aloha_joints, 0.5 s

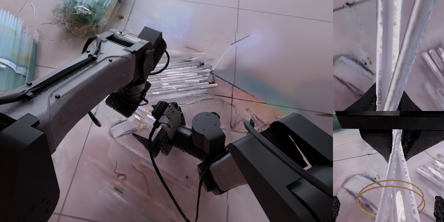R joints 23 116 28 71 -34 -9, 337 26 48, 51 82 -27, 85 -53 -1, 93. L joints -26 121 95 -63 -15 -85, 384 80 57, 12 22 -97, 85 -52 -1, 14. Camera 122 -7 581, 42 -3 -91, -3 -100 2
[-0.453, 2.110, 1.658, -1.104, -0.255, -1.487, 0.15, 0.408, 2.021, 0.481, 1.233, -0.588, -0.156, 0.99]

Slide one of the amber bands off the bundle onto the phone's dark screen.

[-0.453, 2.110, 1.658, -1.104, -0.255, -1.487, 0.13, 0.408, 2.026, 0.508, 1.207, -0.582, -0.152, 0.99]
